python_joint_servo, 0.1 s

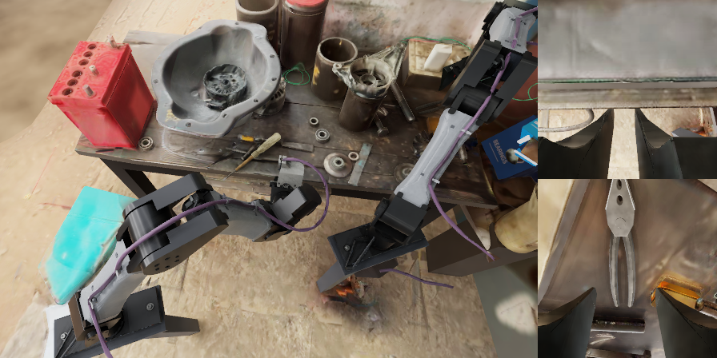R joints -51 142 135 -73 6 39, 324 -692 61, 3 -19 -98, -100 -3 -2, 55. L joints -79 135 74 14 -41 -35, 206 -148 -61, 75 -35 -56, -43 -90 -1, 19. Camera -115 0 702, 44 -14 -89, -29 -96 0
right.servo_j([-0.897, 2.486, 2.362, -1.278, 0.104, 0.673])
right.gripper.move(0.055)
left.servo_j([-1.378, 2.361, 1.287, 0.238, -0.717, -0.613])
left.gripper.move(0.019)

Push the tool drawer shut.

right.servo_j([-0.886, 2.603, 2.478, -1.328, 0.103, 0.668])
right.gripper.move(0.051)
left.servo_j([-1.419, 2.275, 1.121, 0.378, -0.720, -0.525])
